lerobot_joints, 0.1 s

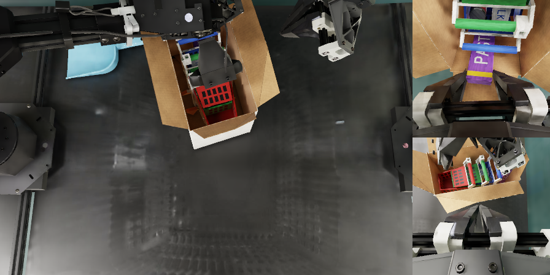R joints -41 -15 31 43 46 -66, 165 -115 241, -3 71 -70, 100 5 0, 0. L joints 17 20 -6 33 72 77, 237 43 175, 53 5 -85, -29 95 -13, 41. Camera -165 8 802, 24 3 -97, 1 -100 -3
{"right_j1.pos": -40.6, "right_j2.pos": -14.9, "right_j3.pos": 30.8, "right_j4.pos": 43.1, "right_j5.pos": 46.3, "right_j6.pos": -66.1, "right_grip.pos": 0, "left_j1.pos": 16.5, "left_j2.pos": 20.0, "left_j3.pos": -5.6, "left_j4.pos": 33.5, "left_j5.pos": 71.5, "left_j6.pos": 77.2, "left_grip.pos": 60}

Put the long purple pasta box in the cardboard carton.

{"right_j1.pos": -40.6, "right_j2.pos": -14.9, "right_j3.pos": 30.8, "right_j4.pos": 43.1, "right_j5.pos": 46.3, "right_j6.pos": -66.1, "right_grip.pos": 0, "left_j1.pos": 16.6, "left_j2.pos": 22.1, "left_j3.pos": -4.6, "left_j4.pos": 34.1, "left_j5.pos": 70.0, "left_j6.pos": 76.3, "left_grip.pos": 44}
